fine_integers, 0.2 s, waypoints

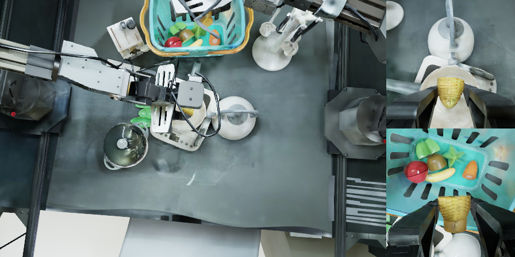R 199 2 180, 21 9 -97, 38 -92 0, 33. L -9 24 106, 0 -57 -82, -100 1 0, 34. Camera -131 9 724, 11 0 -99, 7 -100 1
19926,168,18040,-30142,-5996,-3500,3330,-908,2359,10620,18671,-18812,5918,3365

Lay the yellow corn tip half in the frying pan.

20220,198,18254,-30139,-5873,-3596,0,-925,2555,10137,18724,-18804,5800,0
